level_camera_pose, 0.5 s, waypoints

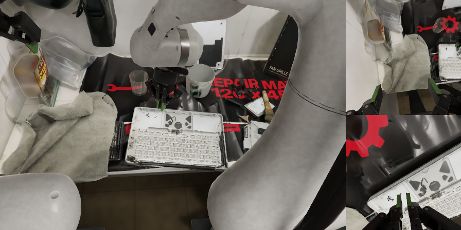R 0 632 579, -7 99 -14, 88 0 -47, 12. L -318 324 441, -3 90 43, 100 0 7, 87. Camera 694, 5 76 65, 100 -6 0
R500658395493599486588500453012 L421581360497590543600500507087

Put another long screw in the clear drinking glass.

R494664389491599485587500451013
